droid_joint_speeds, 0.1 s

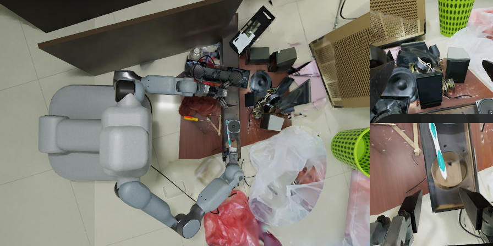R joints -1 54 -52 77 11 -35 -55, 528 -106 208, 8 27 -96, 100 -6 7, 48. L joints 77 -77 -32 -115 -11 25 5, 544 221 373, 95 -14 -27, -14 -99 0, 101. Camera 203 107 2017, 3 -2 -100, 100 1 3

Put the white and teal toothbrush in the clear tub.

[0.13, 0.35, -0.20, -0.38, -0.13, 0.20, -0.18, 0.57, 0.00, 0.00, 0.00, 0.00, 0.00, 0.00, 0.00, 0.00]
